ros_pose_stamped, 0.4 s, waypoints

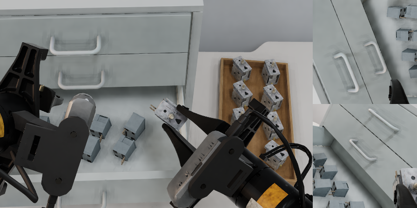R 345 -40 263, 77 63 -10, 57 -61 55, 22. L 324 114 310, 63 -26 -73, -66 32 -68, 32. Camera -1 -3 765, 60 -1 -80, -1 -100 1
right_pose: {position: {x: 0.3453, y: -0.0403, z: 0.2634}, orientation: {x: -0.598, y: -0.439, z: -0.670, w: 0.032}}
right_gripper: {position: 0.0222}
left_pose: {position: {x: 0.3241, y: 0.1140, z: 0.3103}, orientation: {x: -0.498, y: 0.786, z: -0.301, w: 0.211}}
left_gripper: {position: 0.0322}

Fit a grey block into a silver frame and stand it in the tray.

right_pose: {position: {x: 0.3961, y: -0.1292, z: 0.1984}, orientation: {x: -0.772, y: -0.272, z: -0.574, w: 0.017}}
right_gripper: {position: 0.0000}
left_pose: {position: {x: 0.3450, y: 0.1246, z: 0.2796}, orientation: {x: -0.693, y: 0.652, z: -0.278, w: 0.132}}
left_gripper: {position: 0.0328}
